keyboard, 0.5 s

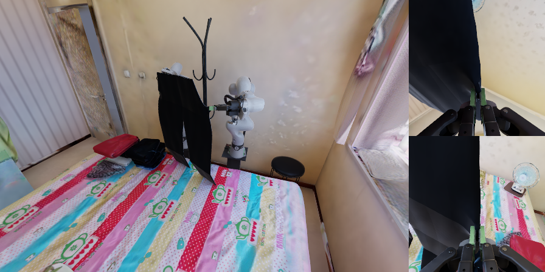R -336 351 1301, -33 47 -82, -94 -28 21, 10. L 33 351 948, -97 -3 -25, 25 -25 -93, 9. Camera 1041, -1 49 87, 100 1 0

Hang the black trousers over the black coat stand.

R> a3 r82 w3 k8 q6 j7 x9 L> d21 r82 w29 k8 j6 x9
